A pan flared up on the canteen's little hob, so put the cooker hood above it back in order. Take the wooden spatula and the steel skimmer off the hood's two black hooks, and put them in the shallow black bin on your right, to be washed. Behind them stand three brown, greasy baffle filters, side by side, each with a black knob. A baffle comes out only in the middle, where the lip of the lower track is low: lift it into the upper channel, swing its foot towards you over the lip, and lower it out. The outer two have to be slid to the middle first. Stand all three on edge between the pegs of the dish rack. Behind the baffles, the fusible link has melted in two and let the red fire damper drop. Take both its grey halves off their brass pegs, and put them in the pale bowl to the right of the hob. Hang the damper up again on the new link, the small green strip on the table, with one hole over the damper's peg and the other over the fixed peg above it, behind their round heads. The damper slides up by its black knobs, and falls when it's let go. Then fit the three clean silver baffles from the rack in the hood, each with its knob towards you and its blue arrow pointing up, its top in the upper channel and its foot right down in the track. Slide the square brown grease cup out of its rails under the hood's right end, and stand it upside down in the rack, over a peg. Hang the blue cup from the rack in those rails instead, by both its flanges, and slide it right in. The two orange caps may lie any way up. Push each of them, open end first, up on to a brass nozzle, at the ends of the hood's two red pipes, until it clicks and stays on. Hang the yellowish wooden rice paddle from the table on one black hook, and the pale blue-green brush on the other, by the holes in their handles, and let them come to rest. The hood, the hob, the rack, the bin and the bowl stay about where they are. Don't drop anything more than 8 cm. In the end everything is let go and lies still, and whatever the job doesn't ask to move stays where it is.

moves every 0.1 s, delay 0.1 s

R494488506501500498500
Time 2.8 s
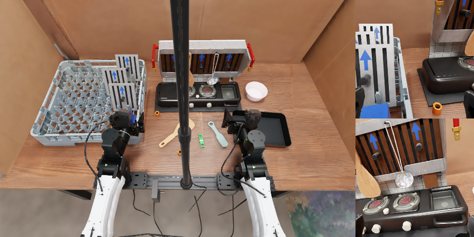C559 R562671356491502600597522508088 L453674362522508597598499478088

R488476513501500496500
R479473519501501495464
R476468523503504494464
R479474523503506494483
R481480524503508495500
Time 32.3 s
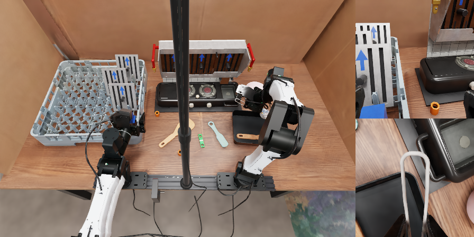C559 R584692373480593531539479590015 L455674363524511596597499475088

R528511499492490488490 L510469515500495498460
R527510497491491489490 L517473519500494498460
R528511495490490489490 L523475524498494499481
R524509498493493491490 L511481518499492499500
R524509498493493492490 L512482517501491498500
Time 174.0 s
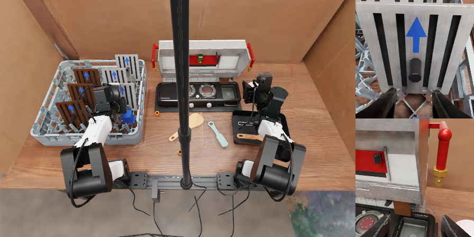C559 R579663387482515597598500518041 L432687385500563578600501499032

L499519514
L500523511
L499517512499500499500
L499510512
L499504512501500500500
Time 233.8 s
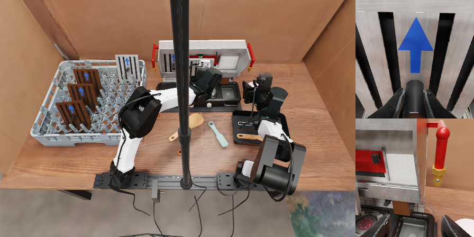C559 R579663387483515597599501517042 L527673413502541591600503497016

L507467515504500495490
L506454512507500493490
L505440512510499491490
L506443505510499492490
L506451497508500495490
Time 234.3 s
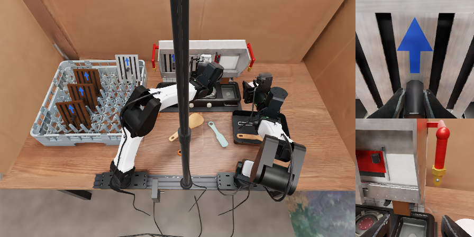C559 R579663387483515597599501517042 L528668415502540591600501497017

L505457496507500495490
L503457497507499495490
L498449503510497494490
L494441508512496493490
L494440509512496493490
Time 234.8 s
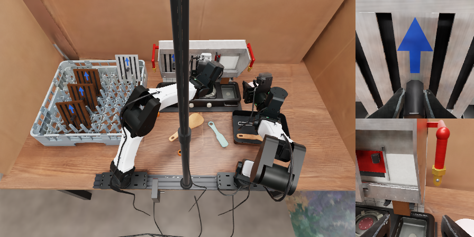C559 R579663387483515597599501517042 L528667416502540592600501497017

L496439509512497493490
L497439509512497493490
L497439508512497493490
L498447508511497495490
L499454507509498496490
L500459507508499497490
L500462507507499497490
L500465507506499498490
L501468506506500498490
L502471506505500498490
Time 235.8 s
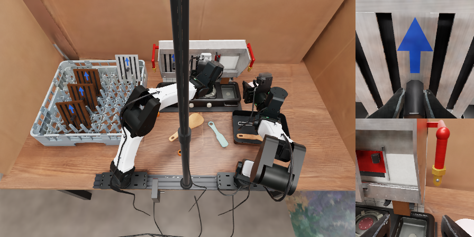C559 R579663387483515597599501517042 L528667416502540592600501497016

L502474506504500499490
L503476506504501499490
L503477506504501498490
L504476506504500498490
L504476506504500497490
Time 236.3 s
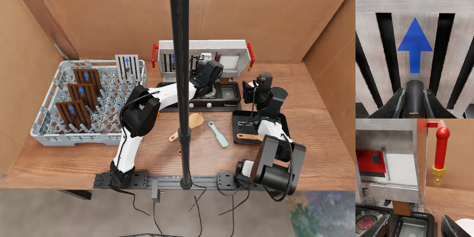C559 R579663387483515597599501517042 L528667416502541591600503496016

L504477505504500497490
L503481504503500498490
L503482504503500498490
L503485503503500498490
L502491501
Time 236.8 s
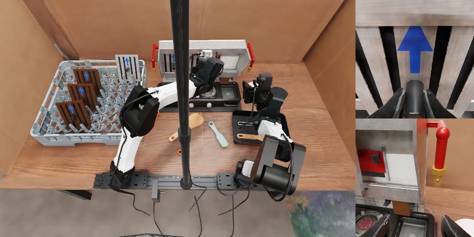C559 R579663387483515597599501517042 L529663417503539592600502496017

L500496500
L500497500
L500497500
L500497500
L500497500
L500497500
L500498500
L500498500
hold
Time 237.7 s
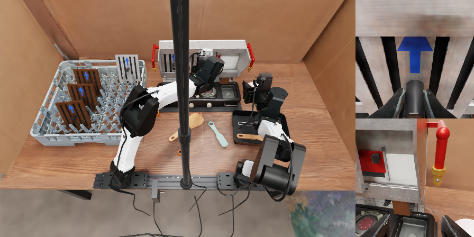C559 R579663387483515597599501517042 L529662417503538593600501496016

hold
L497486500504498497490
L495473500507497495490
L495476499506497496490
L495477499506498496490
L495477500508498496490
L495477501510497496490
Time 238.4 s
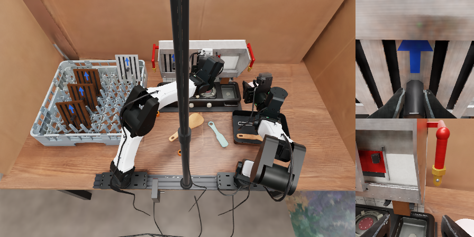C559 R579663387483515597599501517042 L529661418503536593600501496016

L495480502511498497490
L495482503512498497490
L495482503512498497490
L496482502511497497490
L496481500508498497490
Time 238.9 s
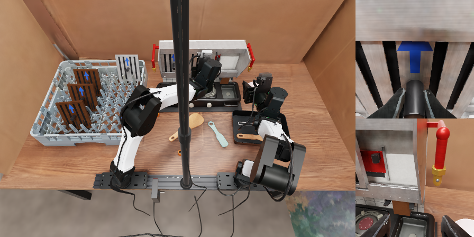C559 R579663387483515597599501517042 L529661420504527596600501496016

L496481499506498496490
L497485498504498497490
L497488498503499498490
L498491498503499498490
L499493499502499499490
L499496499501500500490
L500499499
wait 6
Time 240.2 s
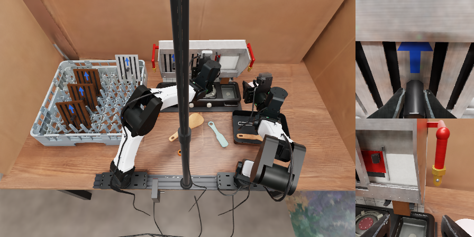C559 R579663387483515597599501517042 L529661420503525597600501496016

hold
hold
hold
L499514498497501503490
L499528497494501506490
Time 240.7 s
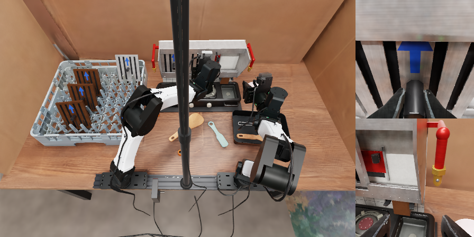C559 R579663387483515597599501517042 L529661420503524597600501497016

L500542496492502508490
L499555495489503511490
L499556496490503511490
L500552497491503509490
L501546498492502508490
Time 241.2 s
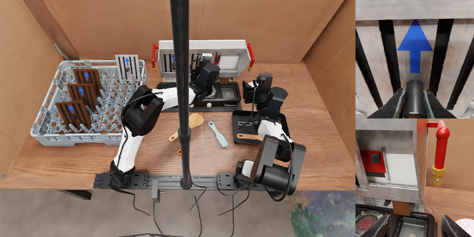C559 R579663387483515597599501517042 L529665419503524597600504496016

L501545497491502508490
L506544494489504506490
L512543491487506505490
L511543492487506505490
L510541493488506505490
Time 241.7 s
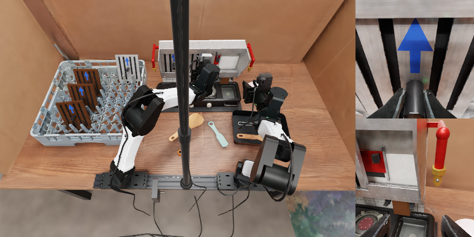C559 R579663387483515597599501517042 L529665420503524597600503497016

L509541493489506506490
L510541493489506506490
L504518498495503503490
L498496502501500499490
L498497502
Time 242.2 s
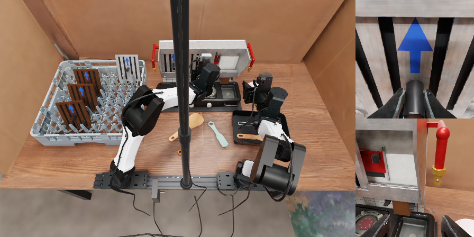C559 R579663387483515597599501517042 L529665420502525597600502497016

hold
hold
hold
L501506499498501501528
L501511499497501502528
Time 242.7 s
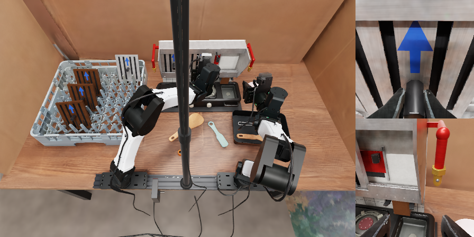C559 R579663387483515597599501517042 L529664420502524597600502497016

L501511499497501502520
L501511499497501502500
R489496509501501500500 L501511486497501502500
R478493518501502500500 L501511473496500503500
R480492518501503501500 L499511473496500503500
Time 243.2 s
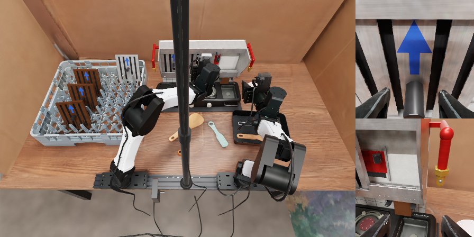C559 R576663388482515597598501518042 L529665419503525597600503497043

R479498512501506501500 L498500471499499501500
R475506507500507501500 L494492471500498499500
R467514505498507501500 L492489468501497498500
R482517502496507501500 L493492476500497498500
R483513503497509502500 L480499481498498499493
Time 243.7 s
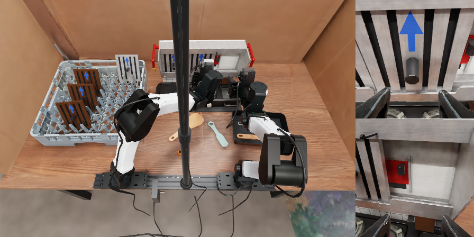C559 R562662394482513597598500518042 L530662408504524597600503495043

R478506504500509502500 L465506485495498501493
R468502506501508502500 L456507484494499501500
R480501506501508501500 L466505489495499500500
R481500507501509501500 L466507491494500500500
R476497507502509502500 L464514489493502501500
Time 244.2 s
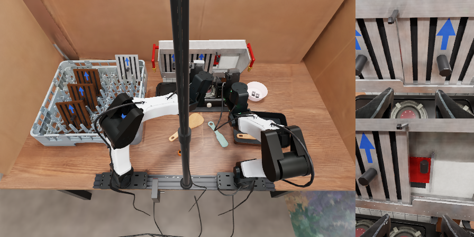C559 R550664395486514598599500514042 L519659403502526597600503497037

R467498507502509502500 L456517488492502502500
R479498506502509502500 L467514491494502502500
R481499505502509501500 L470515491493502502500
R478499505502509502500 L467520489492503503500
R469500505502508502500 L459522488491503503500
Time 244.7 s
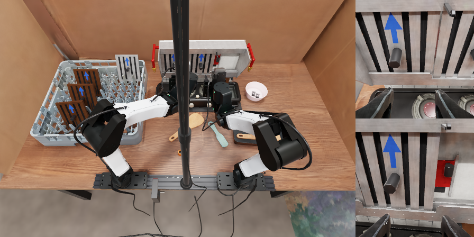C559 R537665398492512599600500508042 L503660400502531595600504497037

R480499504501508502500 L469518491492503502500
R490498509501508501500 L471519491492503502500
R495496514501507501500 L468524490491503502500
R492499517501505501500 L460527488490503502500
R493500512 L472522490491503502500
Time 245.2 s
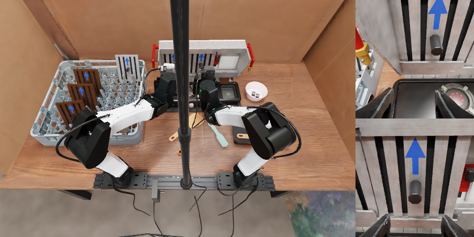C559 R529665403498510599600501502042 L488663398502537593600504497037

R497502514500501500500 L473521492491504501500
R500500518 L470524494490504501500
R502500523500500499500 L461527493489503501500
R503501518 L474524493491504501500
R501500517 L477520500491504500500
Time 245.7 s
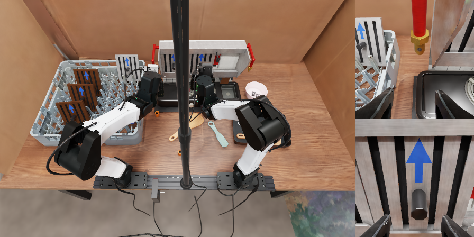C559 R528666409500511599600500500042 L473665398500542591600505498037

R499500518 L474517508490504500500
R499501522 L467515513489503499500
R500502517 L480508512492504499500
R500503509 L485505518494505498500
R500503504 L481506522493504498500
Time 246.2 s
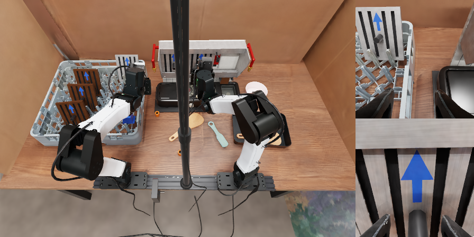C559 R528665416501510600600501499042 L459668401499550587600505499037

R500503503 L473509526492503498500
R501503503 L482508519493503498500
R501503503 L484509521494504498500
R501502503 L482510525494503498500
R500501502 L474512530493502498500
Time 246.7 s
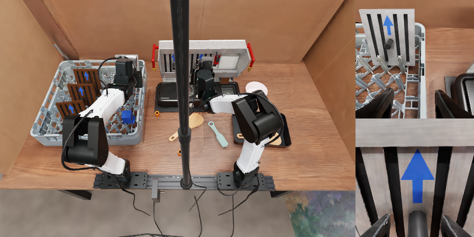C559 R528665416500510599600501500042 L450669409499554584600504499037

L483512521493503498500
R508501498 L484514522494503497500
R517502497 L482516525495503497500
R524503494 L475520530494502497500
R518503492 L483519521494502497500
